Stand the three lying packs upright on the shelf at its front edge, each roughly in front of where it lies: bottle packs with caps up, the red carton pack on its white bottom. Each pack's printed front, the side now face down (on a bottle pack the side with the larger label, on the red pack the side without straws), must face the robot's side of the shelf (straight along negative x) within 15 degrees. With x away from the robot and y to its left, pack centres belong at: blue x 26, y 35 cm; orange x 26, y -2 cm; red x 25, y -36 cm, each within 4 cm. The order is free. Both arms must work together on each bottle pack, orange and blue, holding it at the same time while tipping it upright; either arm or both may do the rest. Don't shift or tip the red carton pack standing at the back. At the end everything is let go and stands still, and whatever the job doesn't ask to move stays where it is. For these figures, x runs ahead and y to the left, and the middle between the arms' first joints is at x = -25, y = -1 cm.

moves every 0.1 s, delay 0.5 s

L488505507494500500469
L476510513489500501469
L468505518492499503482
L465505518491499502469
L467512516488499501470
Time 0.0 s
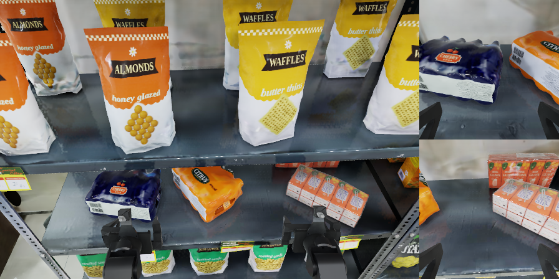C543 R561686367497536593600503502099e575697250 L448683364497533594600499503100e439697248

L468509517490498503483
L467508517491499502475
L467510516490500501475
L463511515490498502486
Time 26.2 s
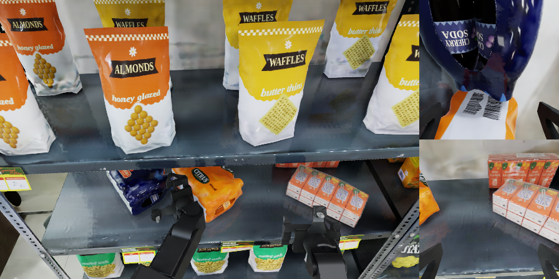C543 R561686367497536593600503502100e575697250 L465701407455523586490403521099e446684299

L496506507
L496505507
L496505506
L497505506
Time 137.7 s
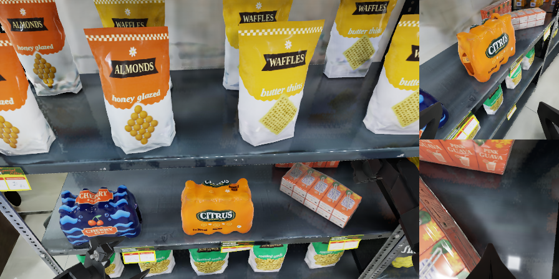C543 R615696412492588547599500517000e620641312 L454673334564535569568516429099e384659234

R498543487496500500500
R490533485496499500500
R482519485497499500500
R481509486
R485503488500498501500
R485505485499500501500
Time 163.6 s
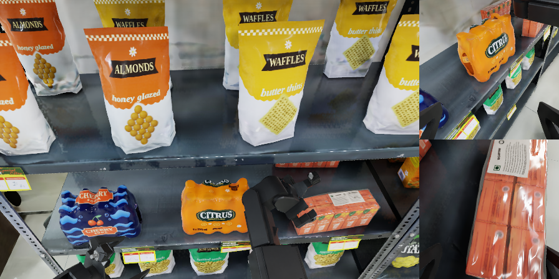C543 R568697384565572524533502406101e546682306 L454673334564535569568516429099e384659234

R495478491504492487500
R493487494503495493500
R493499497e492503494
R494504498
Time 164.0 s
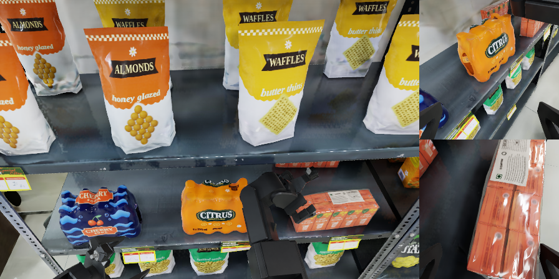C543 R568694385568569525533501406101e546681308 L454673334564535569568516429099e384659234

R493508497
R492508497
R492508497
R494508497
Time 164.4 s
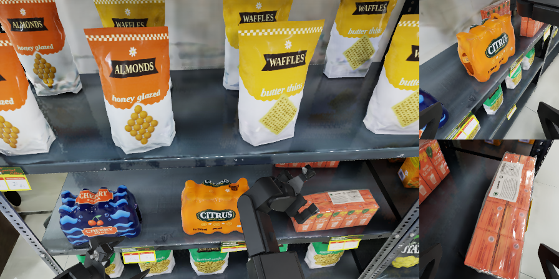C543 R568686383575557533540501408101e546684303 L454673334564535569568516429099e384659234

R498506498
R500503499
hold
hold
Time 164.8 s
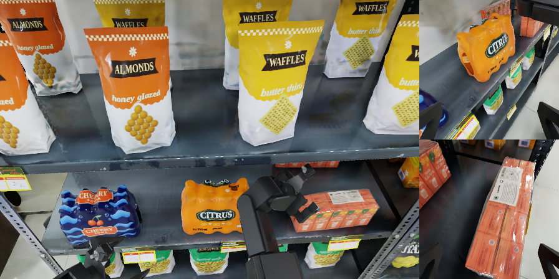C543 R568686383575557534540501408101e545684303 L454673334564535569568516429099e384659234

hold
R504500487500493500500
R510498473500487500500
R513495472503491498500
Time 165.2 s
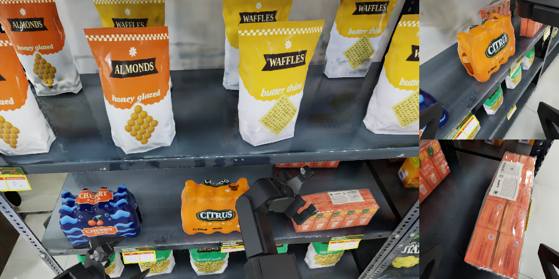C543 R567687383575558533540501409101e545685301 L454673334564535569568516429099e384659234

R516488475505490497500
R509480479505484498500
R512480468507484496500
R512486466506484496500
R508482470506482496500e534508455
R507479473507482496500e533504457
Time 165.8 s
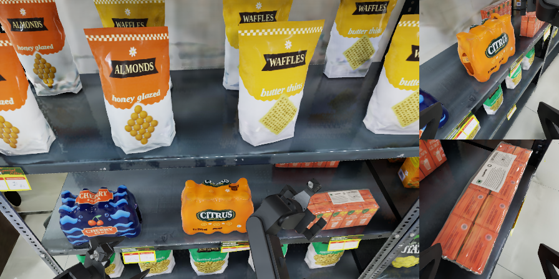C543 R570690374568560541553498415101e551692289 L454673334564535569568516429099e384659234

R505485481506491498500
R508486483504492496500
R501487486504489497500
R504487481504489496500
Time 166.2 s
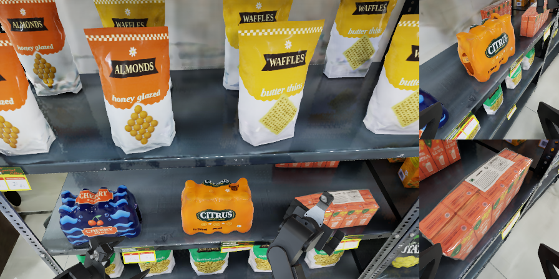C543 R574687363558557559572500430101e565696275 L454673334564535569568516429099e384659234

R502494487502493498500
R499491492503494498500e510498487
R497492493503493499500e510497487
R501494489502495499500
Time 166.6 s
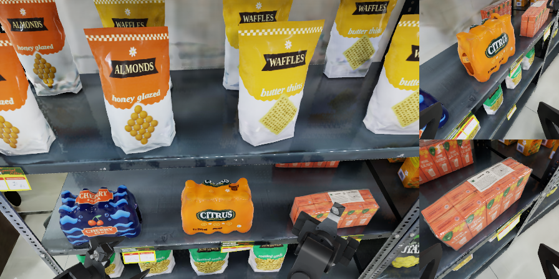C543 R576683356548552570582502443101e575697263 L454673334564535569568516429099e384659234

R504494491501495498500
R503492494502495498500
R503492492502495498500
R502494491502495498500
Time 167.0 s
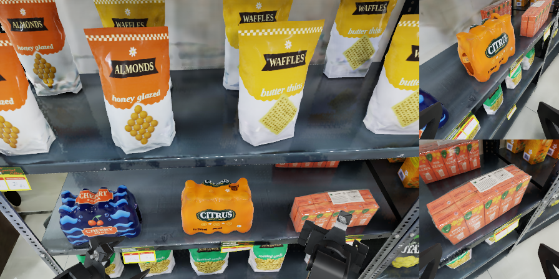C543 R577682352542549577588501452101e583696256 L454673334564535569568516429099e384659234

R503494494502497498500
R501496497
R501495500
R501495500
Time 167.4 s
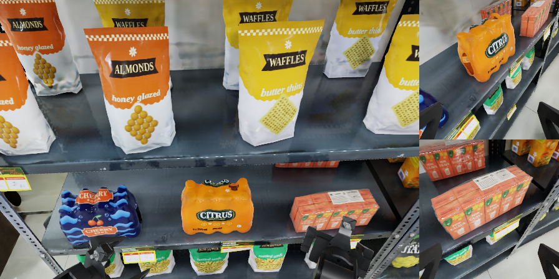C543 R577681348537548580591501457101e587694251 L454673334564535569568516429099e384659234

R501496500
R501496500
R501497500
hold
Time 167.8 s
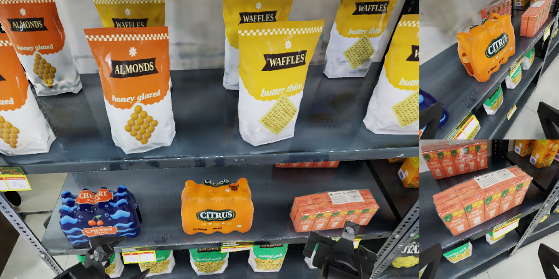C543 R578681346535547581592500460101e590693248 L454673334564535569568516429099e384659234

hold
hold
hold
hold
hold
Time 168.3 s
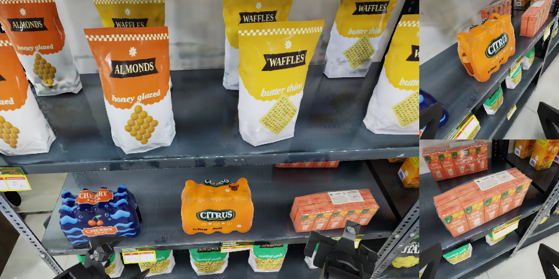C543 R578680346535546582592500461101e591693248 L454673334564535569568516429099e384659234

hold
hold
hold
hold
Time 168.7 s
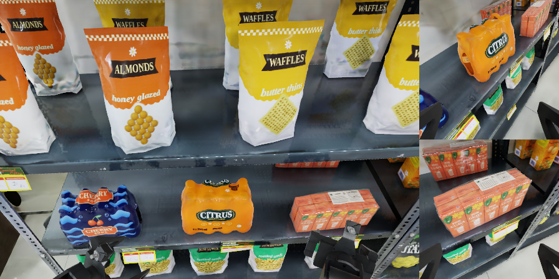C543 R578680346535546582592500461101e591693248 L454673334564535569568516429099e384659234

hold
hold
hold
hold
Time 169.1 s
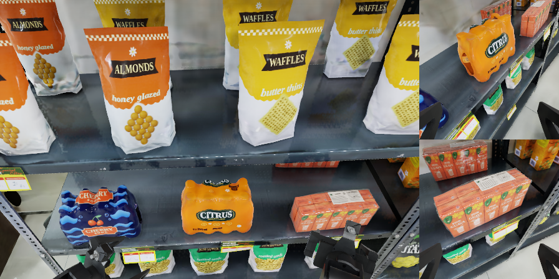C543 R578680346535546582592500461101e591693248 L454673334564535569568516429099e384659234

done
